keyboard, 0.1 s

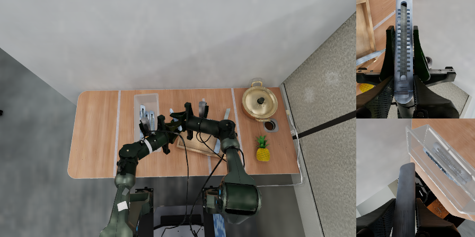R -19 748 255, -86 36 36, 8 80 -60, 24. L -1 709 206, 74 36 57, -9 -79 60, 24. Camera 931, 0 95 32, 100 0 0

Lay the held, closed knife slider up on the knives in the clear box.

R> z23 L> a1 f1 w1 x24
